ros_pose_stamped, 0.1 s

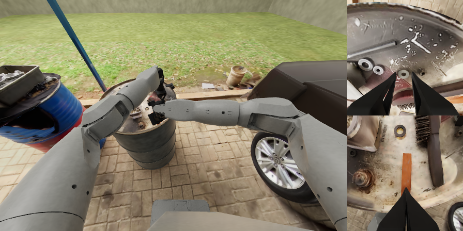R 582 170 20, 36 22 -90, 53 -85 0, 0. L 799 156 13, 2 -6 -100, -95 -31 0, 36. Base. Head 0 51. Camera 159 60 597, 62 1 -78, 1 -100 0
right_pose: {position: {x: 0.5824, y: 0.1702, z: 0.0198}, orientation: {x: -0.938, y: -0.269, z: -0.211, w: 0.058}}
right_gripper: {position: 0.0000}
left_pose: {position: {x: 0.7992, y: 0.1559, z: 0.0135}, orientation: {x: 0.808, y: -0.588, z: 0.027, w: 0.018}}
left_gripper: {position: 0.0355}
base: {forward: 0.0000, left: 0.0000, turn_left: 0.000}
head: {pan: 0.000, tilt: 0.896}

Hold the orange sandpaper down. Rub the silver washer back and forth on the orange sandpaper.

right_pose: {position: {x: 0.5827, y: 0.1701, z: 0.0173}, orientation: {x: -0.938, y: -0.269, z: -0.211, w: 0.059}}
left_pose: {position: {x: 0.7986, y: 0.1558, z: 0.0110}, orientation: {x: 0.808, y: -0.588, z: 0.027, w: 0.019}}
left_gripper: {position: 0.0364}
